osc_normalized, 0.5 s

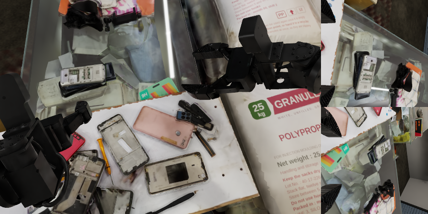R 431 -206 123, 63 57 -52, 72 -69 11, 85. L 464 118 113, 72 -9 -69, -6 -100 6, 105. Camera 148 6 621, 41 -19 -89, -43 -90 0

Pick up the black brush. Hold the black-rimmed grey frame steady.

[-0.227, 0.187, -0.066, -0.103, 0.075, 0.200, -0.48, -0.011, -0.134, -0.042, 0.006, 0.197, 0.047, -1.00]
